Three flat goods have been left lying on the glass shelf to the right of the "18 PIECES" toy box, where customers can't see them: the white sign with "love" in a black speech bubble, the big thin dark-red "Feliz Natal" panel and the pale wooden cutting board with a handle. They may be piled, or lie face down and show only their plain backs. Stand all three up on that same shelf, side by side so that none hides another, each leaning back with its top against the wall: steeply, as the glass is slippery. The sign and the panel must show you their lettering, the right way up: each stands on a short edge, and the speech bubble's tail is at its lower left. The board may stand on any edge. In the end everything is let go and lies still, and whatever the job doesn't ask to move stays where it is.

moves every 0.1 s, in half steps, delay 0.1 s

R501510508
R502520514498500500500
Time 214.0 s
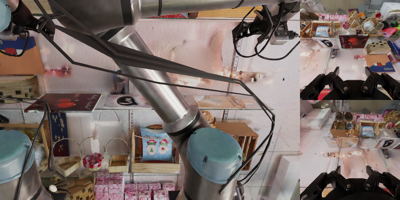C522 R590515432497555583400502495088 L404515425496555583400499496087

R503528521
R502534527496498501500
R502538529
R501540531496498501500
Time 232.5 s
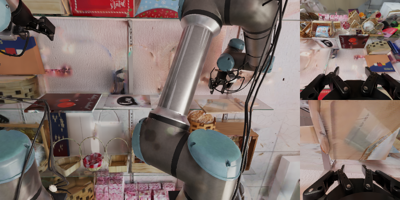C522 R602595512494593536401500485063 L404515425496555583400499496087

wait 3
R500496488
R501490478
R501482470
R502478464
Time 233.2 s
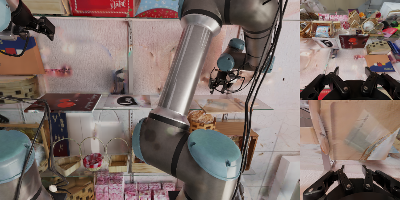C522 R602595511494593536401500485063 L404515425496555583400499496087

R502476460
R501476458
R501476456
R502478462
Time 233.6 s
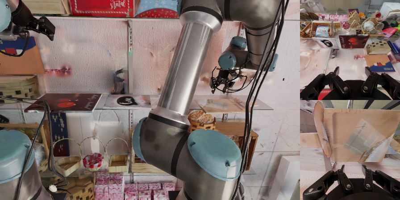C522 R602592507494593536401500485063 L404515425496555583400499496087

R502482462501502504500
R500484460503504507500
R501486458504504511500
R501486454504504511500
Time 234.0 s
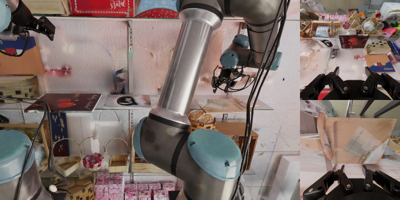C522 R602590502494593537401499486063 L404515425496555583400499496087

R501488454504504513500
R501488454504504513500
R499492453506506515500
R499494453505508517500
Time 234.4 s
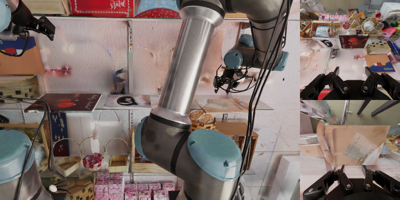C522 R602589497490592539401494488063 L404515425496555583400499496087

R500496451507508519500
R500496451507508519500
R500498451507508521500
R501498458505506517500
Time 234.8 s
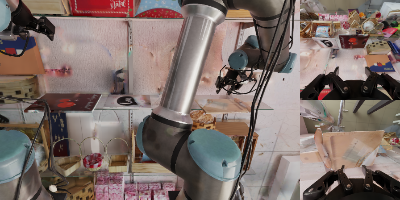C522 R602588491484590542401487491063 L404515425496555583400499496087

R501498458505508519500
R501498458505508519500
R501500456507508521500
R499500453507508521500
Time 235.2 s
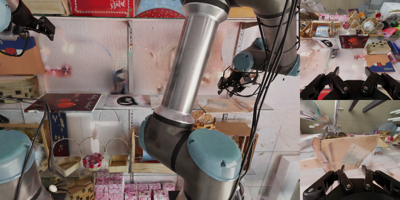C522 R602588486478587544402479493063 L404515425496555583400499496087

R500500451507508521500
R500498464505506517500
R500498462505508519500
R500500462507508519500
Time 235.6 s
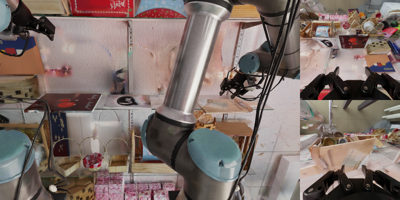C522 R602588480473584547404471496063 L404515425496555583400499496087

R501500458506510523500
R501500454508510524500
R502500462507508521500
R502500460506508523495
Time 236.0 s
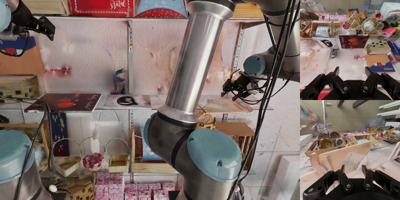C522 R602588475467580551407463498063 L404515425496555583400499496087

R502500460508510526495
R503500456508510528495
R504500460508510528490
R505502458509512530500
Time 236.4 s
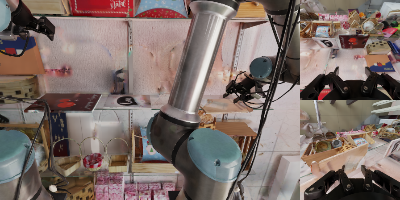C522 R603588470461574555411454500058 L404515425496555583400499496087

R507502459509514534500
R507504459511514534500
R509504457510516538500
R509508457512516542500
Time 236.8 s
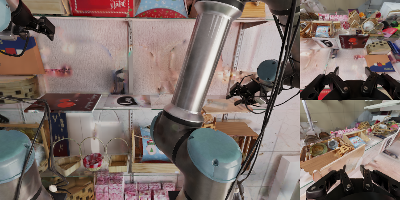C522 R603588465455566560418442503052 L404515425496555583400499496087

R508508463510514538500
R512512463510516542500
R515514466511516546500
R513514472508514538500
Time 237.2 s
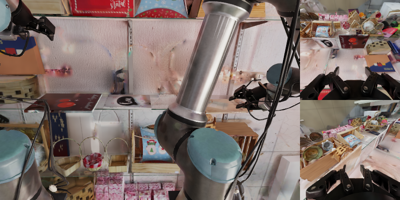C522 R604589461449556566429429505052 L404515425496555583400499496087

R516518474510514542500
R522520477509516544500
R519518483508512538500
R522522487508514540500
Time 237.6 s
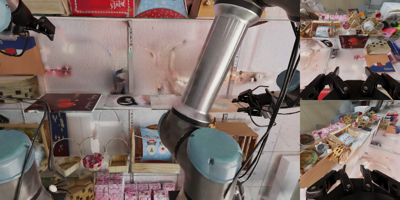C522 R606591457444543571443418505052 L404515425496555583400499496087

R524524490508514542500
R523522494506512537500
R525526496508512540500
R527530498508512540500
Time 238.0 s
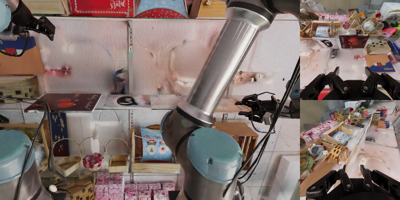C522 R609593456442532575458410505052 L404515425496555583400499496087

R526530500508512538500
R528532500506512539500
R528530502506510537500
R528530502506510537500
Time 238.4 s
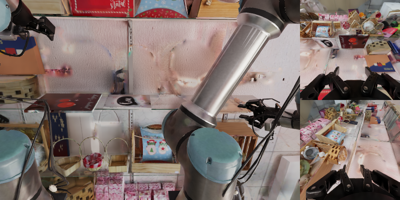C522 R612597456442520579473404504052 L404515425496555583400499496087

R524526502505508531500
R519524505506508529500
R517522507504508527500
R515522508504508527500
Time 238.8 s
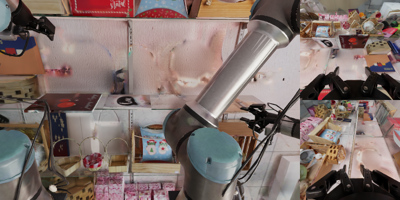C522 R614600456442510581486401502052 L404515425496555583400499496087

R515522508504508525500
R508516511503506519500
R504512513502504512500
R498508514501502508500
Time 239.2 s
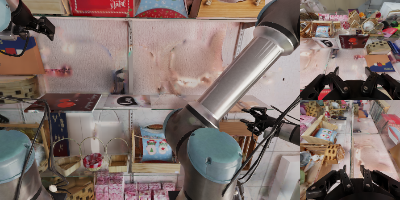C522 R616602457444503583496400501052 L404515425496555583400499496087

R494506513
R494504513
R492504513
R494502513
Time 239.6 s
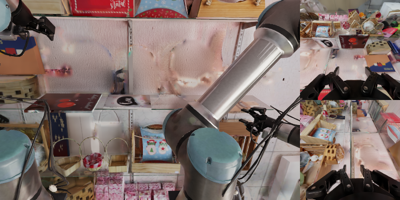C522 R615603459445501583498400500052 L404515425496555583400499496087

R494502511
R494502511
R494502509
R494502509
